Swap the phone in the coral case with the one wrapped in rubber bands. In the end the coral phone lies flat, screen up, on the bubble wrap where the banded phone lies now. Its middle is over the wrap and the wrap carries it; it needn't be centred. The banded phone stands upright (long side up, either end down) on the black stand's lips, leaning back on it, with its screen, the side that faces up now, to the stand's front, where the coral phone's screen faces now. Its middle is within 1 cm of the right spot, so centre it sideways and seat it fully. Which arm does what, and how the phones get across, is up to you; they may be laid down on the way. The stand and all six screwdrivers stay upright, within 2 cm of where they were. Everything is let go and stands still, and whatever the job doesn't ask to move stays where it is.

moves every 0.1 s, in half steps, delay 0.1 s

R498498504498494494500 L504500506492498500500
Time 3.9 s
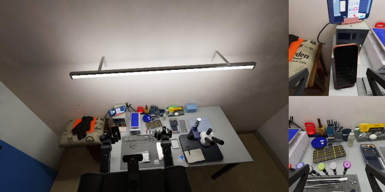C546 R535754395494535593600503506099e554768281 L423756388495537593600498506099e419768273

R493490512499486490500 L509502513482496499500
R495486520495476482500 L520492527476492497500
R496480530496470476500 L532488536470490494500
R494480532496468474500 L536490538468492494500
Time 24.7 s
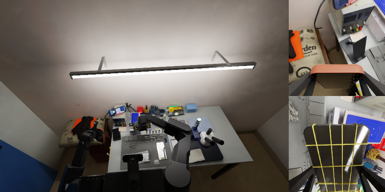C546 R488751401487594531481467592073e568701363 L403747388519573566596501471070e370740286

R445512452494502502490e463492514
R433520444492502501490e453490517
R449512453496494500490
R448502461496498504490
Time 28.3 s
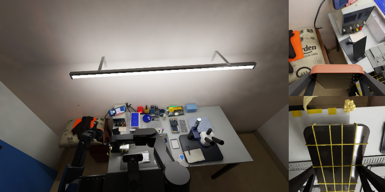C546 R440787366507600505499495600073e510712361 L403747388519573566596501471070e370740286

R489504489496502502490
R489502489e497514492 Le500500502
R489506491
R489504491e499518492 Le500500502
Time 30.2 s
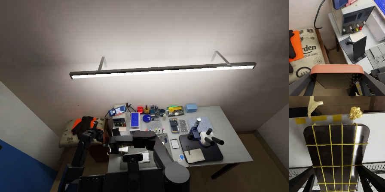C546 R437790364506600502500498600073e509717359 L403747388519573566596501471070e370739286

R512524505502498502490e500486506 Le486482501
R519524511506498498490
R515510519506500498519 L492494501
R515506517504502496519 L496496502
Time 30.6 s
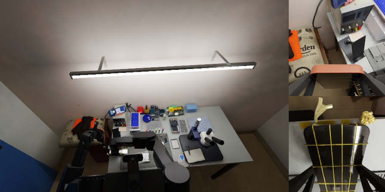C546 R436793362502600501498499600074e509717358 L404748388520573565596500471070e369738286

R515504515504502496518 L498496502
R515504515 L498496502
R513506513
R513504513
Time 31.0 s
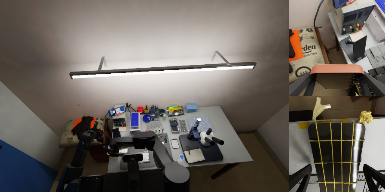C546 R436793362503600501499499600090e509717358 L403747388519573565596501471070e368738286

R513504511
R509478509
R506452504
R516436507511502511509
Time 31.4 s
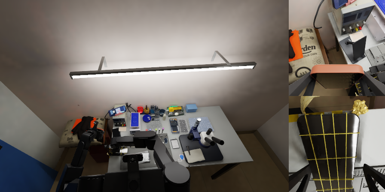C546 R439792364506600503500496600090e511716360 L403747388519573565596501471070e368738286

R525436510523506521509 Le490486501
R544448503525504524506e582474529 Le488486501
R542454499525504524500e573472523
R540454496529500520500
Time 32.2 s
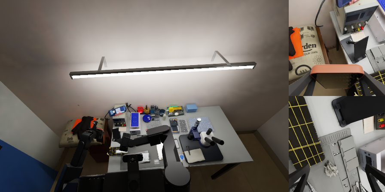C546 R455773375485588545521459589098e536710366 L403748388518574564597497476070e368737287

R536498472519504517500e532514494 L594498510498486474490e546538541
R524502473511502511500e516506497 L572496504499492484490
R524500475513500509500 L574498505497492480490
R525492486519504515500 L576500507495484478490
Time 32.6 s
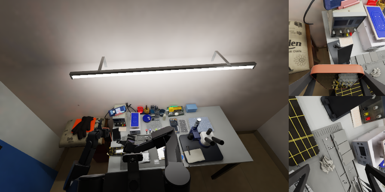C546 R462771374478578559530448580098e542712365 L416748389522574564598482487070e376744294

R529506480511502511500 L576498507497490480490
R532510476511504511500 L582500503497492478490e536518534
R527498482517506515500 L574504503496484476490e538514534
R525506480509504511500 L568502500497490484490
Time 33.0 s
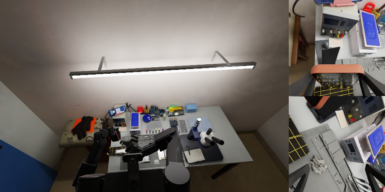C546 R467769375474565572539440569098e547715363 L427749391525573564594467501070e386750299

R529508482511504511500 L578502499497490480490
R531498488519506515500e538546470 L580506499496486476490
R529510482511506509500e538548466 L574506501497490480490e547516525
R535514484507508510500 L576510497495490480490e545514523
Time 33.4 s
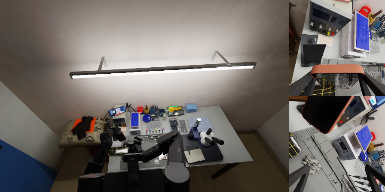C546 R475769373472552581547434559098e552721359 L442751391528571564587453514070e397755304

R528492498519508517500 L570512496493486480490
R528494502515508513500 L570508496497488480490
R530510496511508509500e534542462 L577516493495492480490
R526508498513508509500e533546458 L555522493493488484490
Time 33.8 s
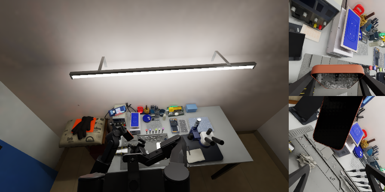C546 R478766373469539587555433549098e557727355 L452752392531569566579443522070e406758308

R530512500507512508500 L553526491491490483490e548516497
R522504505510508507500 L547524493493492488490e540512496
R512502505506506506500 L531520492494496494490
R512502505506506504500 L531520492494498494490
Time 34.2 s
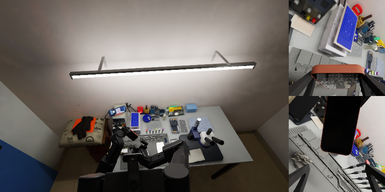C546 R482766372471530591561433542098e562732349 L459753392532567567572437529070e414760308

R510504501504504502500 L529520492494498494490
R512506501502504502500e515518479 L527520492494496494490
R512504503504504504500e517518477 L524518494494496494490
R514506501502506504500 L522518493494498494490
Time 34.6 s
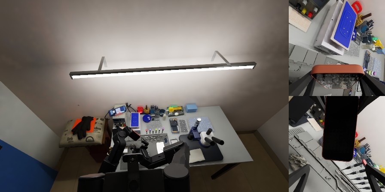C546 R484766372472526592563433538098e563734347 L464754391534567566568434532070e419762308

R510504501504504502500 L520516493494496494490
R508500504 L518516493494496494490
R508506502 L516514495
R506506502 L508514495
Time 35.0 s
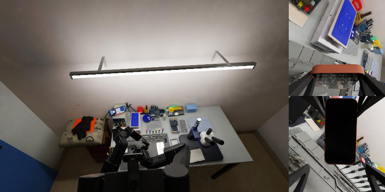C546 R485766372472524593564433536098e565735346 L467755391535567566566432533070e422762307

R504506500 L502512496
R502504500 L502512494
R504506500 L502512494
R502504500 L502512494
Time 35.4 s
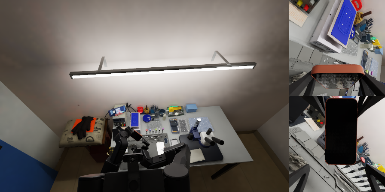C546 R485766372473524593565433536098e565736346 L467755391535567566566433534070e423763307

L502508496
hold
hold
hold
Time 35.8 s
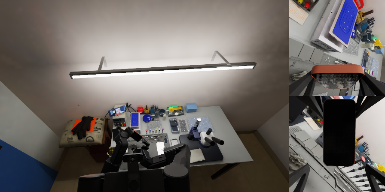C546 R485766372473524593565433536098e565736345 L467756390535567565565433535070e423763306

hold
R495500516500502500493
R492500530500504500493
R490496527502502502495
R483492523
R481492523
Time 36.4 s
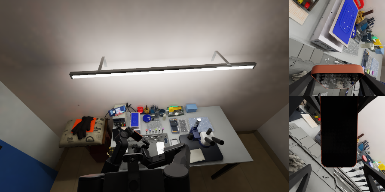C546 R486768376475525593565433536092e564735346 L467756390535567565565433535070e423763306

R483492523
R485490517
R485492515
R483492515
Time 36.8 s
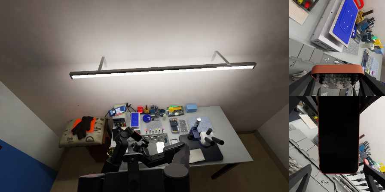C546 R485769379475525593565433536092e563735347 L467756390535567565565433535070e423763306

R483492517
R483492517
R485492513
R488490507
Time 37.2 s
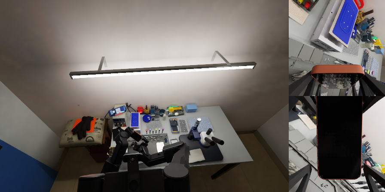C546 R485770381475525594565433535092e563734348 L467756390535567565565433535070e423763306

R488488503
R488488503
R488488503
R488488503
R490492501
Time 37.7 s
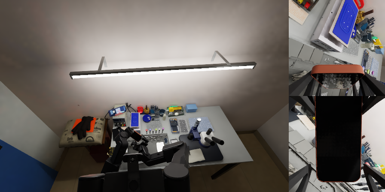C546 R484769382475524594565433535092e562734348 L467756390535567565565433535070e423763306

R492496500
R496498500
hold
hold
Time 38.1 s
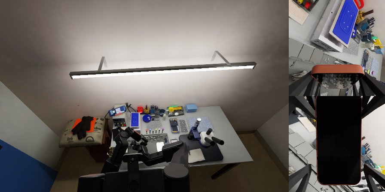C546 R483768382474524594566433535092e561734348 L467756390535567565565433535070e423763306

hold
R500500500498502500460
R500500500500500500460
R498498498500500500460
R498500498500500500460
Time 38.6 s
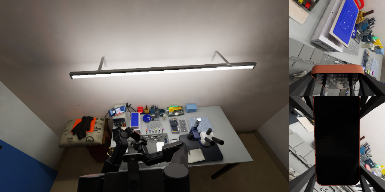C546 R483768382475524594566434535070e561734349 L467757390535567565565433535070e423763306

R498500498500500500460
R498500498500500500460
L502500500500500500531
L500500500500500500531
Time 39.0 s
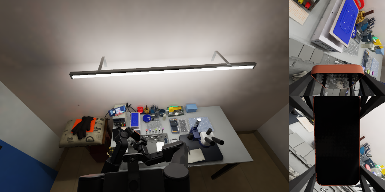C546 R483768382475524594566434535070e561734349 L467757390535567565565433535071e423763306

L502500500500500500528
L500500500500500502508
hold
hold
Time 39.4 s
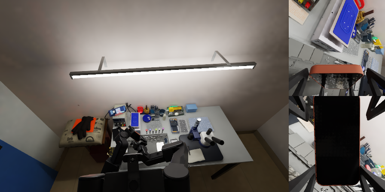C546 R483768382475524594566433535070e561734349 L467757390535567565565433535099e423763306

hold
L489482481
L478462463502502502500
L478458463507520508500
L472470470509532515500
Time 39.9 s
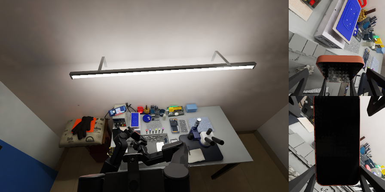C546 R483768382475524594566433535070e562733349 L465753385536569563567434534099e418762306

R512486501494494496490 L475492480507536518500
R520472501489488491490 L479500485507536518500e414468501
R538442504483482489490 L483506485505536518500e416464505
R546428505479478489490 L475504490507536522500
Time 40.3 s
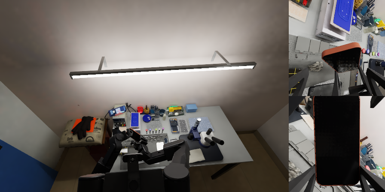C546 R485767382472533590561433543070e565729350 L462754381544571555578440515099e405758306

R530440498488484495490 L484500495505522512500
R530446500488484495490 L486504493503522512500
R532456500477476489490 L489508487503532516500e439460508
R559440524479478487490 L473514488503532520500e423448511
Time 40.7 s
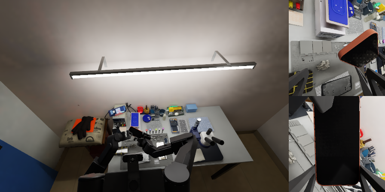C546 R490760382463548579548436561070e577713354 L461754379548573549584447496099e395753306

R571432551485482489490e594384476 L470514494503532522500
R542456537492490496490e558436478 L482514495501520514500
R542472541492492496490 L486514495499516512500
R539488545485484491490 L487514491499524512500
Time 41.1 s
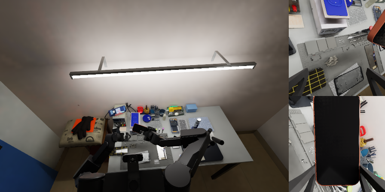C546 R499753386455563563531445577070e592693351 L458756378549577541587457477099e384745308

R560478572493492490490 L480514495499522514500e453454513
R577480589493500490490 L474514496501520516500e453448515
R567492576487494489490 L478514493503524518500
R561488576489492489490 L480516493499522514500
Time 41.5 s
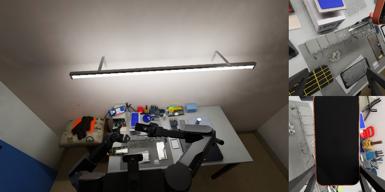C546 R506752394453571552519451585070e596683349 L456757376549580535585464463099e378739309

R571488583489496487490 L483520491499522514500
R575492583487496487490e498468502 L478520495501522514500
R569494578487494487490e490474507 L478518493499522514500e469454514
R563496580487494489490 L476520493497522514500e469452516
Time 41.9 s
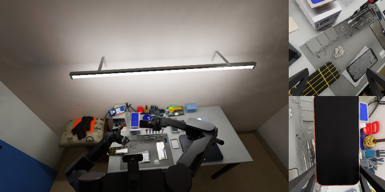C546 R519752406456582536504462592070e594675350 L455760373549583526579470447099e374734310

R553488583489492491490 L472520494501524518500
R553492579489494489490 L476522493499520514500
R558522572487498487490 L481524491499520514500
R550544565487498489490 L476522493501522514500
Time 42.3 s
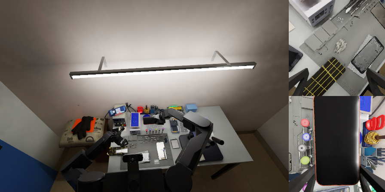C546 R525751416456587524493470595070e588672355 L453762372546586521572477435099e371728313

R544554561487498489490 L476522493501522514500e481462515
R531564546488502493490 L474524492499520514500e483460517
R524578530490506495490 L474522492501520516500
R521582515490506495490 L478522493499520514500
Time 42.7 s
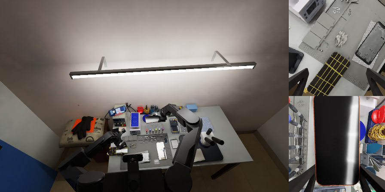C546 R529761425459590515487478597070e576675362 L451766370542590515562484423099e368724315

R517554511492506496490e471540512 L482518493499514510500
R511550513494506498490e469540512 L478518499501514512500
R505556514496506504490 L474522492501522514500
R505560514496504500490 L476522493499520514500e491468515
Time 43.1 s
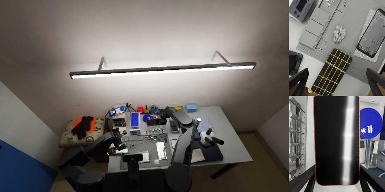C546 R531774425461591509488485598070e568684366 L450769368538592510550488414099e368721317

R504560506494504498490 L470524492501522518500e493466518
R512566501492504496490 L469526490503530520500
R518544503496504496490 L471532488501532520500
R518516507500506496490 L471536488501532520500
